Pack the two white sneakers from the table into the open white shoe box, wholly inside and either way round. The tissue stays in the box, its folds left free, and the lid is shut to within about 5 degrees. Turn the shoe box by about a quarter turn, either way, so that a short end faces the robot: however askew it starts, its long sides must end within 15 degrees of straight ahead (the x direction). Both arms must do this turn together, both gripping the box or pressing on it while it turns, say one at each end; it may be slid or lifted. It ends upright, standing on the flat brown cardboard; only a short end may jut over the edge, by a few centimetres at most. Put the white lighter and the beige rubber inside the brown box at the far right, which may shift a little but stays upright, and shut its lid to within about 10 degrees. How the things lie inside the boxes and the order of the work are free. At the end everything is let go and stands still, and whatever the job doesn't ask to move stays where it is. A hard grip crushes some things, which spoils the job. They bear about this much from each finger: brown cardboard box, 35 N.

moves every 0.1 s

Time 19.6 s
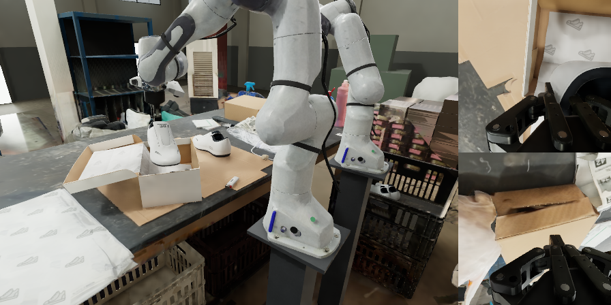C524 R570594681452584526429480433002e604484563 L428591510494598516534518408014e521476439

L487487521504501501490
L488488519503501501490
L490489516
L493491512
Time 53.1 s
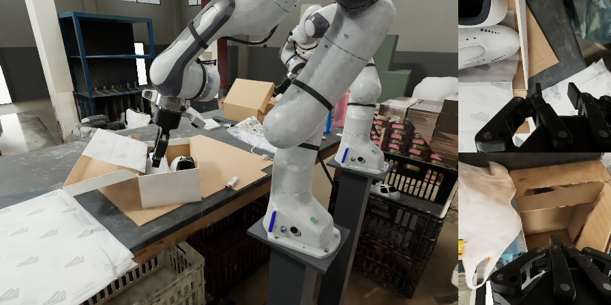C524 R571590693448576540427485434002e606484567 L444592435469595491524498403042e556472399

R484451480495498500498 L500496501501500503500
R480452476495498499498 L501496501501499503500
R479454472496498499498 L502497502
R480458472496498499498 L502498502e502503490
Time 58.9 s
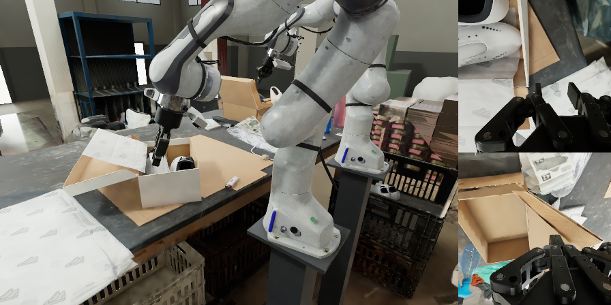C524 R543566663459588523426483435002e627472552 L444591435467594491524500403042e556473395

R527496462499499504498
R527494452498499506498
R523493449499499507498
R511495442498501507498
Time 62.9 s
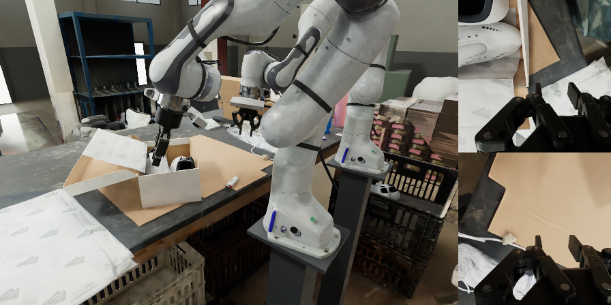C524 R518604533495600507404493526044e619472535 L444591435467594491524500403042e556473395

R484514448495508497500
R484514449496508497500
R484514449496507498507
R484514449497506498507
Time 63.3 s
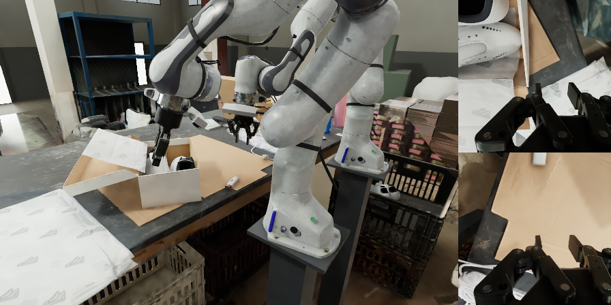C524 R514609520498600503407497535047e610475535 L444591435467594491524500403042e556473395

R484514450497505498506
R484513450498503498500
R483513450
R483513451500501500500
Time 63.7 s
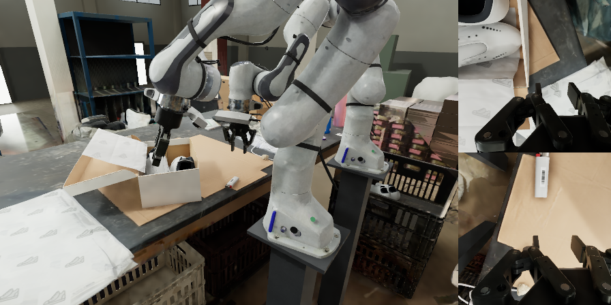C524 R510613506500600499409500541050e602479534 L444591435467594491524500403042e556473395

R484513453
R486512458
R487510464
R489507471502497500500
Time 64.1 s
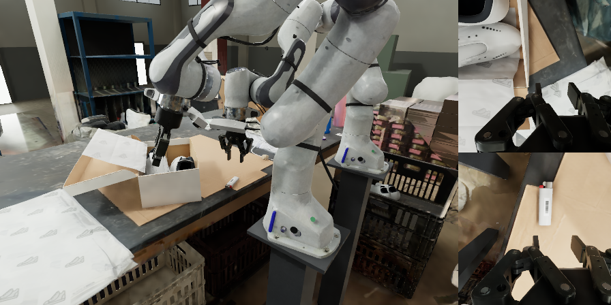C524 R506617493501600498409501542050e595484532 L444591435467594491524500403042e556473395

R491505477502497501500
R493502485502497501500
R495501487503497501500
R496500489503497501500
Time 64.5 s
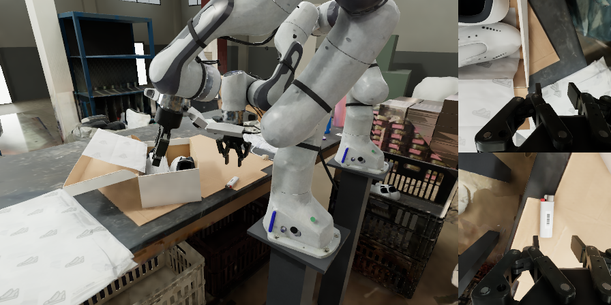C524 R504619489501600498409502542050e592486531 L444591435467594491524500403042e556473395

R496500488503498501500
R496500487503498502500
R496501488503497502500
R496501488503497502500
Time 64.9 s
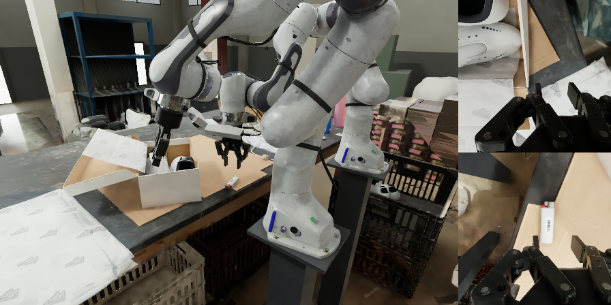C524 R503620486501600498410502543050e591487530 L444591435467594491524500403042e556473395

R497500489502497502500
R498499492502497501500
R498498494503497501500
R499497496503497502500
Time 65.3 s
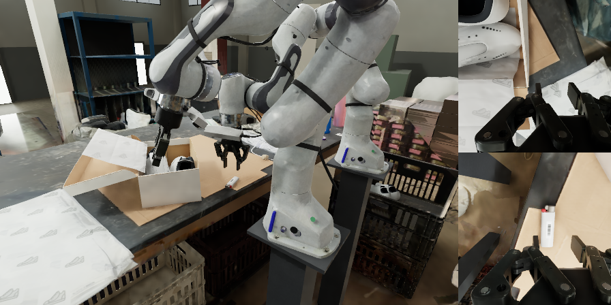C524 R503621485502600498409502542050e590488529 L444591435467594491524500403042e556473395

R499497496503497502500
R500497496503497502500
R500497496502497502500
R500497497502498501500
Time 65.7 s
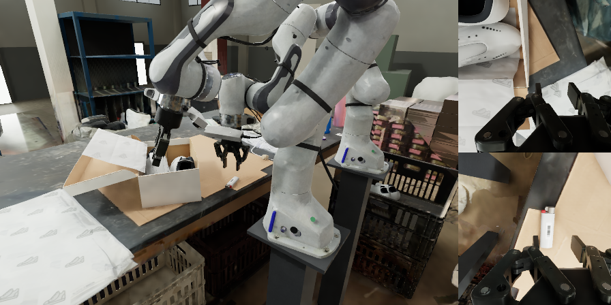C524 R502621484501600499409501541050e589488529 L444591435467594491524500403042e556473395

R501497498
R500497501
R501498502
R501498503
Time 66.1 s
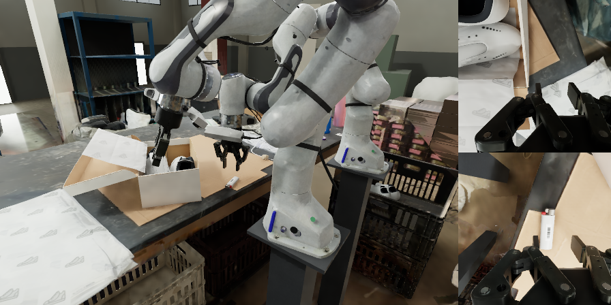C524 R502620483500600500408500540050e590488528 L444591435467594491524500403042e556473395

R502498502
R502498501
R502498501
R501497501
R501497500
R501497500
R501498500
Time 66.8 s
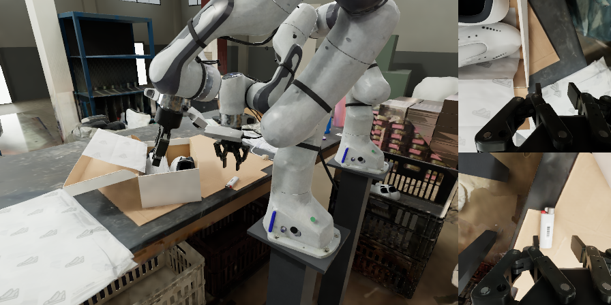C524 R502620484500600500409500540050e590488528 L444591435467594491524500403042e556473395

hold
hold
hold
R502501500
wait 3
R503509499
R504518499500501500500
R504528499
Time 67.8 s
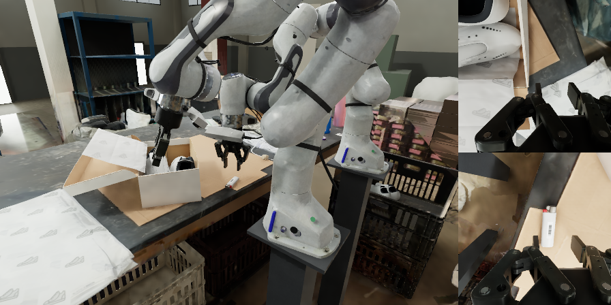C524 R503620484501600501409501540050e590488528 L444591435467594491524500403042e556473395

R502534498499502501500
R498532497
R495532496
R493530496
